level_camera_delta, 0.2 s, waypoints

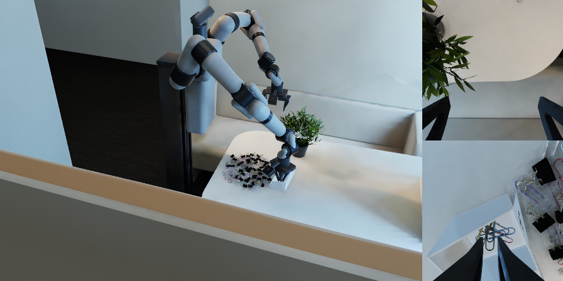R 314 1213 1460, 0 100 -2, -63 1 78, 14. L 310 1024 1785, -1 100 3, -95 -2 31, 89. Base. Camera 1248, 0 56 83, 100 0 0

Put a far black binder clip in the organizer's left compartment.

R501500501500500500501 L500500500 B500500500
